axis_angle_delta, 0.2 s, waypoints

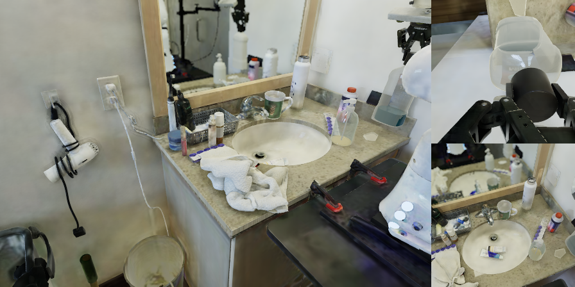R 288 -438 304, -2 -20 -98, 99 -12 0, 47. Camera -100 629 505, 72 -46 -52, -54 -84 1

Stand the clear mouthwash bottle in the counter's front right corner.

position: 0.0 -0.4 -1.2; rotation: -0.38 0.61 -0.69 0.2; gripper: 0.6
